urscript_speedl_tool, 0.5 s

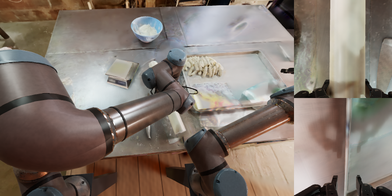R 971 691 573, -37 70 61, -91 -39 -10, 37. L 132 693 378, 0 100 0, -96 0 -29, 62. Camera 756, 3 89 45, 100 -3 0

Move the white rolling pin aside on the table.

speedl(in_tool([0.000, 0.000, 0.000, 0.00, 0.00, 0.00]), a=5) # right
rq_move(149) # right
speedl(in_tool([-0.001, 0.001, 0.000, 0.00, 0.00, 0.00]), a=5) # left
rq_move(189) # left
